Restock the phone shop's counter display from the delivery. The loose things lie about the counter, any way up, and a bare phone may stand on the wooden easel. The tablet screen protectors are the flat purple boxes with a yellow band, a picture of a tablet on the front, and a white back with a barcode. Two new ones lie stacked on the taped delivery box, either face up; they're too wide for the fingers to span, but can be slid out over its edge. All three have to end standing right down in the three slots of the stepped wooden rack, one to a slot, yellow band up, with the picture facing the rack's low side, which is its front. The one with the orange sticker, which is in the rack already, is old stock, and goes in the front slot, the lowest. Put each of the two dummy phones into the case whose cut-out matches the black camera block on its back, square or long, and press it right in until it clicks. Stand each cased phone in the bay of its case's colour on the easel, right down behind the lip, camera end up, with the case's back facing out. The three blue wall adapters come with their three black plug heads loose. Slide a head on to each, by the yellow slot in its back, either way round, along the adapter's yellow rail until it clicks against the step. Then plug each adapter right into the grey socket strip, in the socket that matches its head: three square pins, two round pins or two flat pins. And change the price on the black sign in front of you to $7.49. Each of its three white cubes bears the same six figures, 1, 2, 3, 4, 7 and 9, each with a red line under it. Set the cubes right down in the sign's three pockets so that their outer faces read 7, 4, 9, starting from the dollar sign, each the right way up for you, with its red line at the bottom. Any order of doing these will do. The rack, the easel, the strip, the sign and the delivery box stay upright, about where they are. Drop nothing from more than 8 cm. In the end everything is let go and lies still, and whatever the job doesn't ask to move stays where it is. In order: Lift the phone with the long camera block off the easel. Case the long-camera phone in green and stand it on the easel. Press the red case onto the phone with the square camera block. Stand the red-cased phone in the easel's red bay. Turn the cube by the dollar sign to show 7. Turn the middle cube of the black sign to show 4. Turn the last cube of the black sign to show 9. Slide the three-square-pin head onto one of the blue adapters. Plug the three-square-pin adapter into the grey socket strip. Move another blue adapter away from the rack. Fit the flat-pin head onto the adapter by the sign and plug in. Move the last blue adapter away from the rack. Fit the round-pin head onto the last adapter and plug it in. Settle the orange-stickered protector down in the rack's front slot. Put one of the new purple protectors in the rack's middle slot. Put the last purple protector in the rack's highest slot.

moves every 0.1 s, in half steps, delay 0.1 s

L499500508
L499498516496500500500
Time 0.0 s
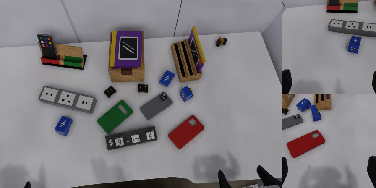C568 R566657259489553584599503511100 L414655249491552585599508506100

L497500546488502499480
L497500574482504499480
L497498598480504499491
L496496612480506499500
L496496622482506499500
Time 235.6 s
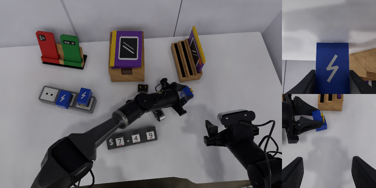C568 R558662294487572568598500519060 L543690328578550538456501590036

L496446494515512509490
L491446487539526521490
L487452483556540532490
L483466481569550543490
L481480479575554547490
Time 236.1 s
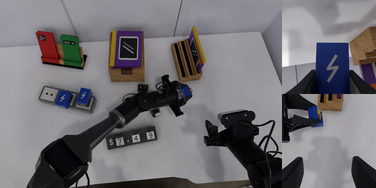C568 R558662294487572568598500519060 L541685326576553536471478593036

L479488479577558549490
L479488481577558549490
L479488481577560549490
L479488481577560549490
L479490483575562549490
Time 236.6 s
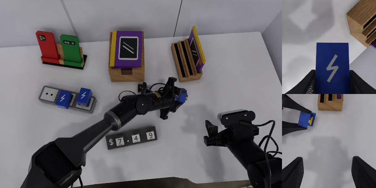C568 R558662294487572568598500519060 L537685322571561534523434571036

L479490483575562549490
L477490484575564549490
L477492486575564549490
L477492488573564549490
L479492489571566549490
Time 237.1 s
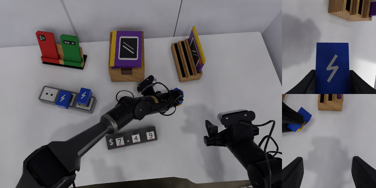C568 R558662294487572568598500519060 L532686318565568534568428515036

L479494489571566549490
L479494491571568549490
L479494491569568549490
L480494493569568549490
L482496495565566546490
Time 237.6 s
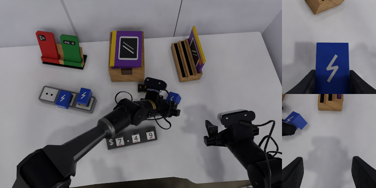C568 R558662294487572568598500519060 L526688315558573536579462451036

L484500495561562544490
L492512499544546531490
L498520502529528518490
L502514506518514505490
L504512506510506501490
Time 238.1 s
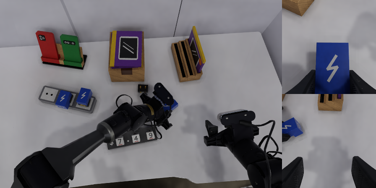C568 R558662294487572568598500519060 L523692314553576538559498420036

L506508506
L506502506
L506500506
L506498506
L506498506
L506498506
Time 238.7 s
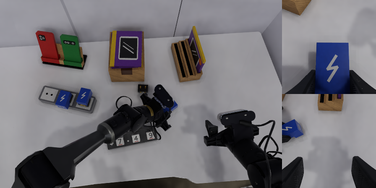C568 R558662294487572568598500519060 L523693314553575538558501418036

L504498506
L504496504
L504494504
L504496502
L502496502
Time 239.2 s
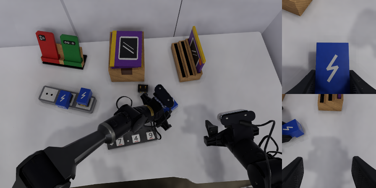C568 R558662294487572568598500519060 L523693314554575539558501418036

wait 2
L500504502
L498510504498498502490
L498510504
L498514502
L496514502
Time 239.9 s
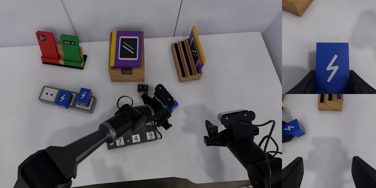C568 R558662294487572568598500519060 L524694315554575539558501419036

L496516502
L494518502
L494514500
L494512500
L494510500
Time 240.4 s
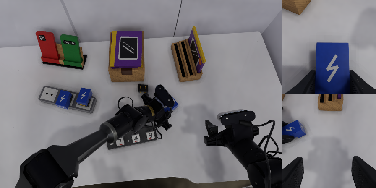C568 R558662294487572568598500519060 L524696315554575539558501419036

L494510498
L494508498
L494508500
L494506500
L494504500
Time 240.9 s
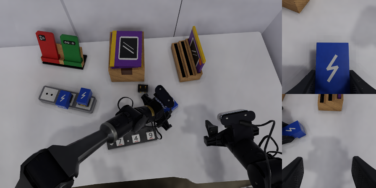C568 R558662294487572568598500519060 L524696315553575539558501419036

L496504500
L496504500
L496502500
L496504500
L496502500
L496502500
L496502500
L498502498
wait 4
L498502500498500502523
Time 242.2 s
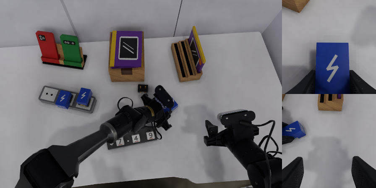C568 R558662294487572568598500519060 L524696315553575539559501419036

L498502500500500502523
L494494496500500502514
L494482496
L487460487500502500500
L479434483500502500500
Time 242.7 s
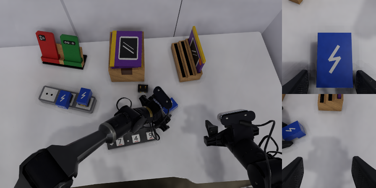C568 R558662294487572568598500519060 L521698313551577538558501419057

L491428489496502506500
L506434496491502511500
L518452505489502515500
L523468510489502515500
L526486506489500513500
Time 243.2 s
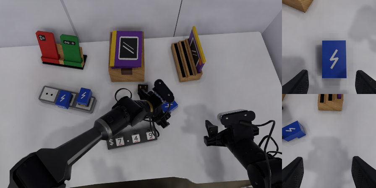C568 R558662294487572568598500519060 L520686313546582533558501418057

L522498501491500509500
L520496499495500510500
L522492501495500508500
L526490504495500508500
L522490501498500506500
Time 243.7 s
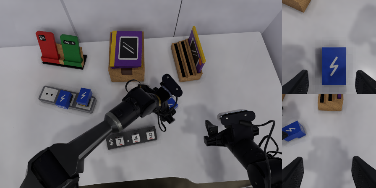C568 R558662294487572568598500519060 L523686315539588528558500419057

L516492499
L514494499500500504500
L514492499
L514492497
L512494497
